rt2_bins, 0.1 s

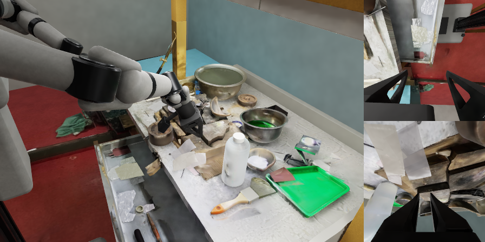R 553 -119 281, 41 -15 -90, 36 93 0, 24. L 303 173 289, 0 -1 -100, -100 2 0, 89. Camera 149 -741 839, 39 72 -57, 88 -48 0

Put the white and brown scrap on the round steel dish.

0 129 128 125 128 128 128 188 128 128 128 128 128 128 1
